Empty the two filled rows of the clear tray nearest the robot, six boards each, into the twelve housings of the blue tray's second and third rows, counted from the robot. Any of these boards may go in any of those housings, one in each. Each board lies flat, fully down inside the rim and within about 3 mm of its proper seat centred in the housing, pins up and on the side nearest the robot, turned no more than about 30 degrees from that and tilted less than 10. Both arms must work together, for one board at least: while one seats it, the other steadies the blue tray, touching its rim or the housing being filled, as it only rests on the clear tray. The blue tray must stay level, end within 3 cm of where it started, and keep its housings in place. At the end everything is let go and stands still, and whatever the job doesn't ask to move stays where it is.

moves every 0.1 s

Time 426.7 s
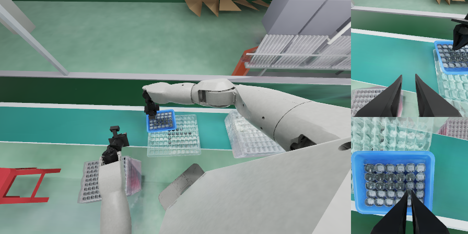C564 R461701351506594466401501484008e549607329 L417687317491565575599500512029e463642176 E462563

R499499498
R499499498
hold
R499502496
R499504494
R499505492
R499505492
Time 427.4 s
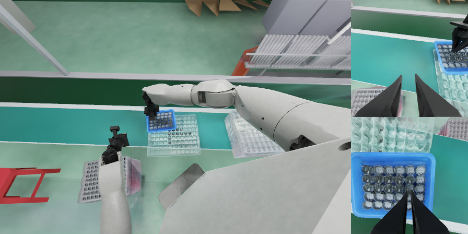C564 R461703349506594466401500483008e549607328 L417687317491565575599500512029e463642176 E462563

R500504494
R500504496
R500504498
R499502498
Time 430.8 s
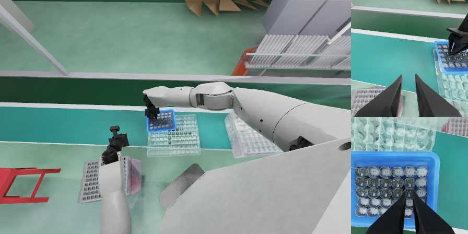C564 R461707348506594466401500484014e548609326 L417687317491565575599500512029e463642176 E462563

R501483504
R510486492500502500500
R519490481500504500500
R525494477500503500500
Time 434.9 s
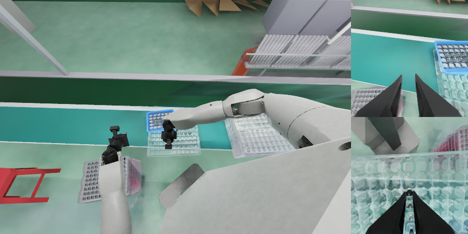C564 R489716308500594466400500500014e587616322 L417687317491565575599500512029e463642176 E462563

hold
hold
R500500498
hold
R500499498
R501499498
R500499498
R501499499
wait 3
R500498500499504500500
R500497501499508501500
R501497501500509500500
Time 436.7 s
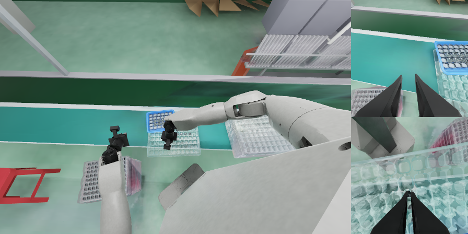C564 R489716307495594467401499513008e589617321 L417687317491565575599500512029e463642176 E462563

R500497502500500500494
R500497502500500500494
R500497502
R501497502
R501497501
R500498502
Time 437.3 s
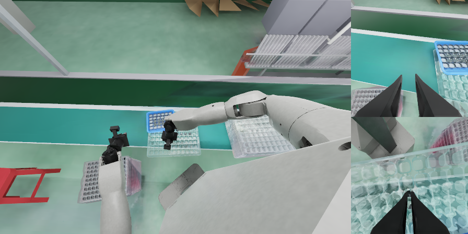C564 R489716307495594467401499513008e589617321 L417687317491565575599500512029e463642176 E462563

R499498501
R499498501
R499498501
R499498501
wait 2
R500499502
R500499503
R498498503
R496497503
R498493504
R500489505
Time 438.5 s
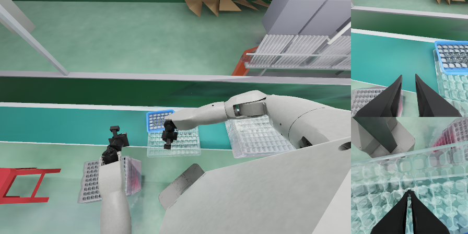C564 R489716308496594466401500513008e590617322 L417687317491565575599500512029e463642176 E462563

R500482504
R500478503
R499471505500498501494
R499467506500495501494
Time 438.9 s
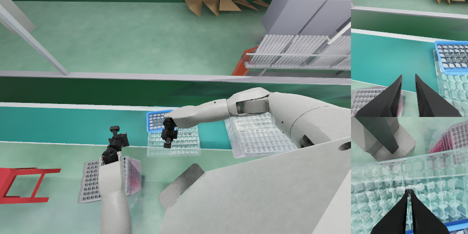C564 R490708308497594465401501510008e591614324 L417687317491565575599500512029e463642176 E462563

R490464512501494501494
R481462517501494501494
R474473524501495501494
R470485528500495501494
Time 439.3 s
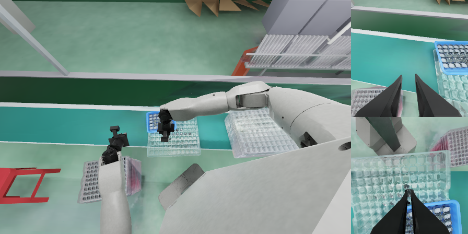C564 R484697316500594466400500503008e587610328 L417687317491565575599500512029e463642176 E462563

R473494523500496501494
R474496523500496501494
R474497524500496500494
R475497523500496500494
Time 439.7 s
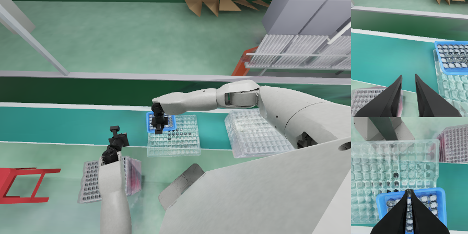C564 R476696325501594466400500498008e577610330 L417687317491565575599500512029e463642176 E462563

R473496522500496501494
R472497525500496500494
R474497522500496500494
R473497522500496501494
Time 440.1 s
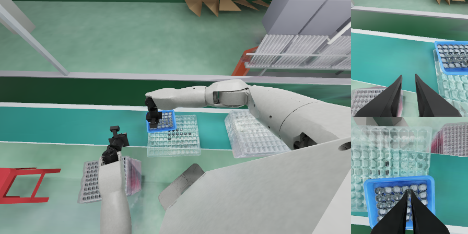C564 R465696335503594466400500491008e563609330 L417687317491565575599500512029e463642176 E462563

R474497521500495501494
R476498519501496500494
R479499515
R482501511
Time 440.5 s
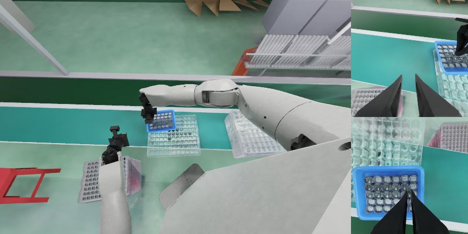C564 R458696341504594466401500488008e553607329 L417687317491565575599500512029e463642176 E462563

R487503509
R491502507
R495504501
R498505498
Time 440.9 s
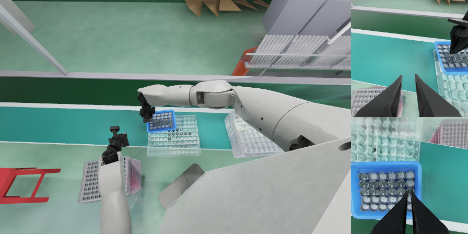C564 R455698344505594466401500487008e547607327 L417687317491565575599500512029e463642176 E462563

R500505496
R501505496
R500504497
R500505497
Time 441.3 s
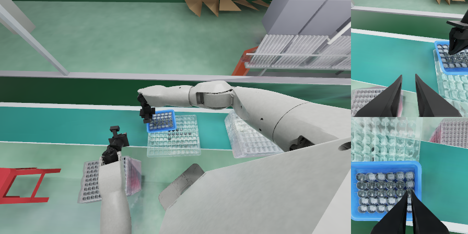C564 R455700344504594466401500487008e547608327 L417687317491565575599500512029e463642176 E462563

R500505496
R500503497
R500501498
hold
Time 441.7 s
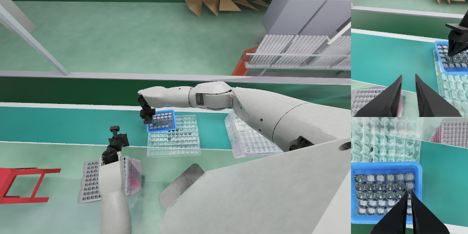C564 R455701343504594466401500487008e546608326 L417687317491565575599500512029e463642176 E462563

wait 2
R500502497500498500494
R500504494500496500494
R500504493500496500494
R499504493499496500494
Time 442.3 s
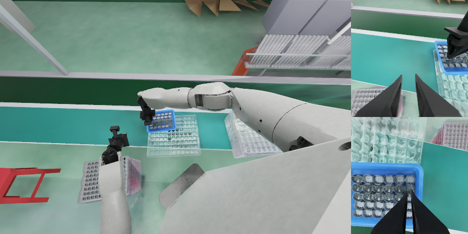C564 R455703341506594466402500482008e546609325 L417687317491565575599500512029e463642176 E462563

R499502495
R500503498
R500503499
R501502499
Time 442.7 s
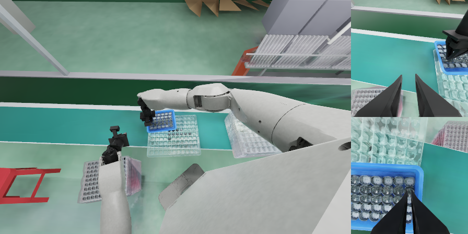C564 R455704340506594466402500481008e544609325 L417687317491565575599500512029e463642176 E462563

hold
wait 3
R500500500
R500501500
R500502500
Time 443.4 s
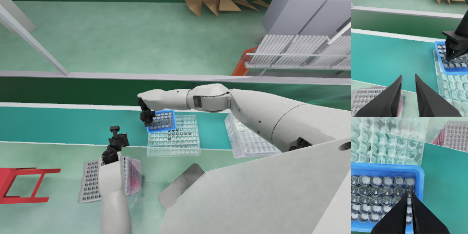C564 R455705340506594466402500481008e544609324 L417687317491565575599500512029e463642176 E462563

R500502499
R500502499
R500503500
hold
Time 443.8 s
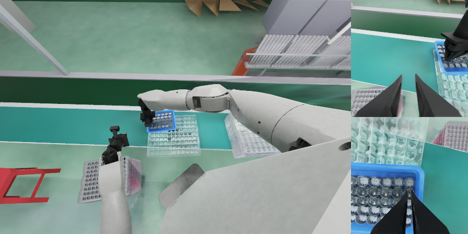C564 R455706340507594466402500481008e543610324 L417687317491565575599500512029e463642176 E462563

hold
hold
hold
hold
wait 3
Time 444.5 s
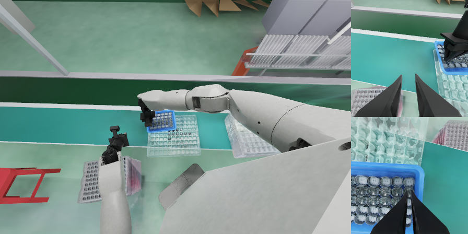C564 R455707340506594466402500481008e543610324 L417687317491565575599500512029e463642176 E462563

R502498499
R499496499
R498496501
R498496500
R499496500
R500497501
R499498500
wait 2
R500498500500500500514
R500499500500500500507
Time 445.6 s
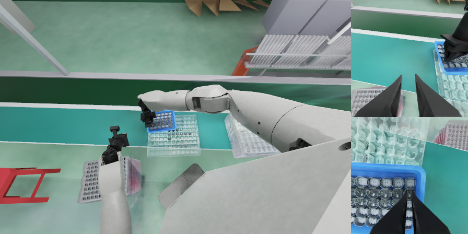C564 R455707340507594466402500481012e543610323 L417687317491565575599500512029e463642176 E462563

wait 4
R500497502
R500495503
R500489504
R500484503
